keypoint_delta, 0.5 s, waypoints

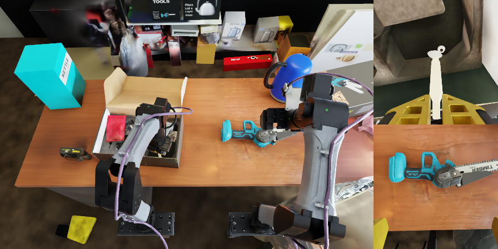R 292 618 358, 0 89 45, 100 2 -2, 93. L -124 793 332, -4 100 -7, 96 1 -29, 6. Camera 923, -2 87 49, 100 2 0

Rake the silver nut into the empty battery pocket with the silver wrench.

R500500500500500500500500500 L501500502499500508511500505
